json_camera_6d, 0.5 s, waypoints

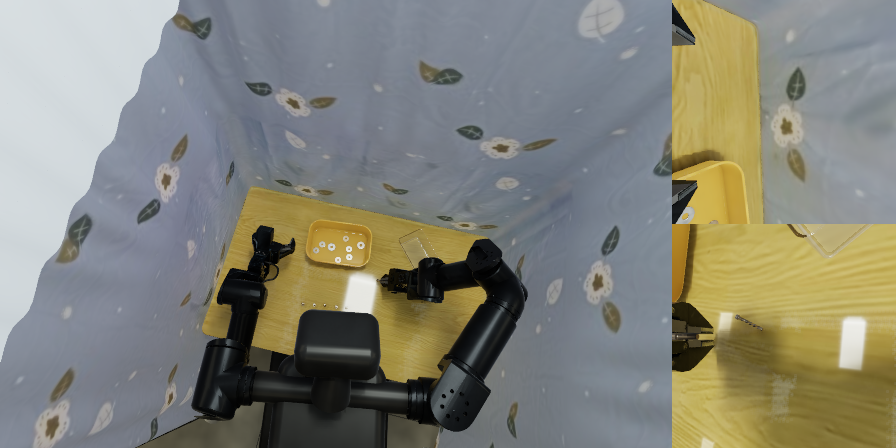R 181 211 1392, -34 16 93, -14 96 -22, 6. L -201 36 1321, 21 -55 81, 97 25 -8, 107. Camera 1420, 2 -34 -94
{"right": {"position": [0.181, 0.211, 1.392], "rotation": [0.930, 0.209, 0.304, -0.144, 0.964, -0.224], "gripper": 0.006}, "left": {"position": [-0.201, 0.036, 1.321], "rotation": [0.158, -0.800, -0.579, 0.966, 0.248, -0.079], "gripper": 0.107}}

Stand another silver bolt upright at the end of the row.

{"right": {"position": [0.121, 0.259, 1.357], "rotation": [0.653, 0.372, 0.660, -0.416, 0.904, -0.098], "gripper": 0.001}, "left": {"position": [-0.201, 0.036, 1.321], "rotation": [0.158, -0.800, -0.579, 0.966, 0.248, -0.079], "gripper": 0.107}}
